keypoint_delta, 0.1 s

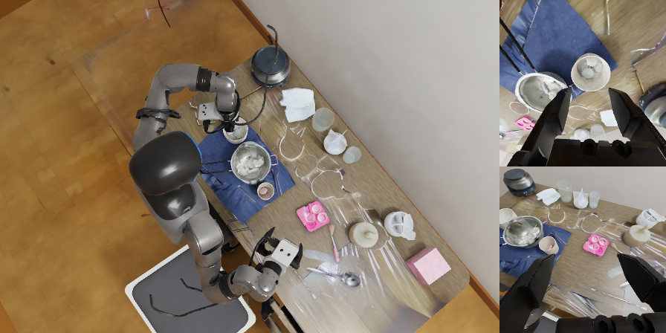R 101 977 2, 41 58 71, 85 3 -52, 82. L -63 1043 364, 1 100 0, 5 0 100, 50. Camera 1182, 0 98 21, 100 0 0

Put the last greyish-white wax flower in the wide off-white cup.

R500500500500500500500500500 L499501498496501501497499492
